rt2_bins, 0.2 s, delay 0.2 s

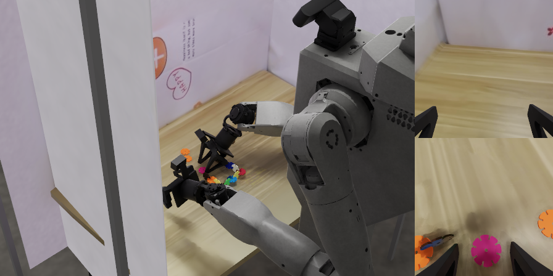R 496 19 22, 24 63 -74, 90 -42 -7, 51. L 455 242 135, 95 0 -32, 0 -100 0, 89. Camera -574 1246 1542, 50 -57 -65, -76 -65 0

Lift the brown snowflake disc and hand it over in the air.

0 130 108 136 130 127 115 101 128 128 128 128 128 128 2
